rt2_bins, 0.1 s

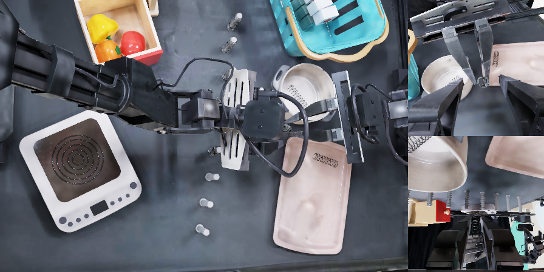R -43 -99 98, -9 82 -57, -99 -12 -1, 14. L -44 -66 124, -3 -94 -34, -99 8 -13, 45. Camera -120 202 715, 10 -22 -97, -3 -97 22

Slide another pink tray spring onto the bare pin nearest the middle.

0 128 128 128 128 128 128 255 128 128 128 128 128 128 65
